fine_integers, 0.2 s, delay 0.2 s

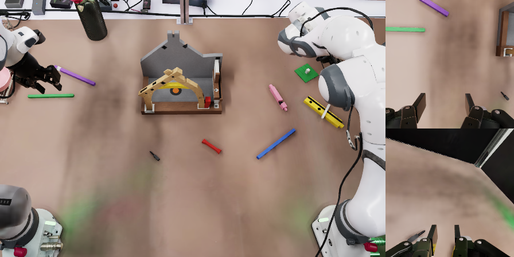R 520 -623 140, -60 -63 -48, -79 38 49, 28. L 411 454 261, 0 -25 -97, 1 -97 25, 60. Camera -188 0 1147, 45 -2 -89, -1 -100 1
52029,-62324,13996,13384,-15882,1329,2794,41073,45417,26127,28932,177,14,5986

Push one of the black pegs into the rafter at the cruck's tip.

55136,-64486,10840,9782,-18635,1883,2728,41063,45417,26127,28948,171,20,5993
